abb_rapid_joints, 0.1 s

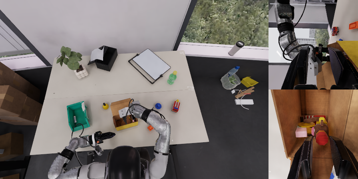R joints -112 -33 101 16 46 36 65, 306 -24 111, -5 11 -99, 96 26 -2, 25. L joints 12 84 3 -24 34 -54 25, 173 85 203, 24 -97 0, -2 -1 -100, 30. Camera 69 -32 1002, 43 -1 -90, -2 -100 0
T_ROB_R: MoveAbsJ [-112.3,-33.0,101.3,16.5,45.6,35.9,65.1], vmax, fine, tool0;
T_ROB_R: g_MoveTo 24.9;
T_ROB_L: MoveAbsJ [12.4,83.7,3.1,-23.6,33.5,-54.5,24.8], vmax, fine, tool0;
T_ROB_L: g_MoveTo 30.3;

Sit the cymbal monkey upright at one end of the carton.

T_ROB_R: MoveAbsJ [-119.3,-34.8,100.3,16.0,46.9,38.0,71.1], vmax, fine, tool0;
T_ROB_R: g_MoveTo 25.1;
T_ROB_L: g_MoveTo 29.8;
